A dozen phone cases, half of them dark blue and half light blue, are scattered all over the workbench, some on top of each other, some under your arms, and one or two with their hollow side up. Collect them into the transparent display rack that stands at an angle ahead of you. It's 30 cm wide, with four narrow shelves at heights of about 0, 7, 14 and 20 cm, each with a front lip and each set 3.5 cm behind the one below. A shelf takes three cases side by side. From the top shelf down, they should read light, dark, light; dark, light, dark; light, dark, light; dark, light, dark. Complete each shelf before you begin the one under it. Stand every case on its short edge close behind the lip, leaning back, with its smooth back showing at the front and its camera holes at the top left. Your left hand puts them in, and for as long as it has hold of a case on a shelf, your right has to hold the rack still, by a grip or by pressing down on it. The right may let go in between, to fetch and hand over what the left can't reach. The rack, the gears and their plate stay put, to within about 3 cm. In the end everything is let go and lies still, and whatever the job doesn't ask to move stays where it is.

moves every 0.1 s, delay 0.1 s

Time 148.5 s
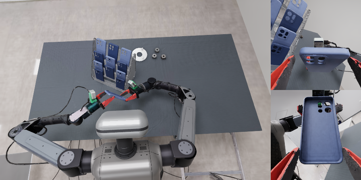C571 R475727309417476449447563557070 L461712313577508563553438443092

L500500500500500500466
L500500500500500500466
L500500500500500500479
L500500500500500500487
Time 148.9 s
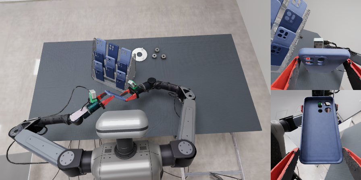C571 R475727309417476449447563557070 L461712313577508563553438443071

L500500500500500500487
L500500500500500500487
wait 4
R500500500500500500529
R500500500500500500529
R500500500500500500520
